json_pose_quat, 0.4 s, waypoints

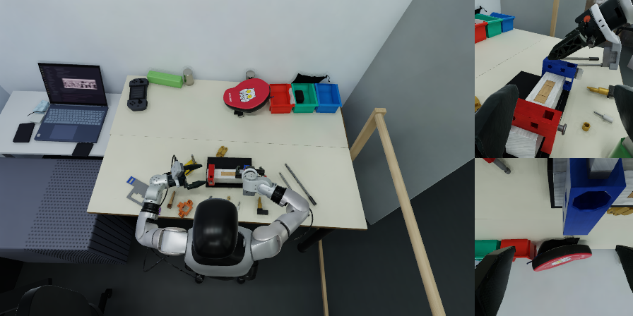R 345 -98 116, 71 -1 -71, 1 100 -1, 81. L 292 97 154, 31 -95 -4, -94 -31 15, 74. Camera -155 -40 1126, 48 0 -88, 3 -100 2
{"right": {"position": [0.345, -0.098, 0.116], "rotation": [0.381, 0.005, 0.924, -0.005], "gripper": 0.081}, "left": {"position": [0.292, 0.097, 0.154], "rotation": [0.447, 0.613, -0.381, 0.528], "gripper": 0.074}}

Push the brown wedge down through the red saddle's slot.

{"right": {"position": [0.351, -0.122, 0.143], "rotation": [0.384, 0.000, 0.923, -0.004], "gripper": 0.082}, "left": {"position": [0.286, 0.112, 0.146], "rotation": [0.365, 0.583, -0.494, 0.532], "gripper": 0.081}}
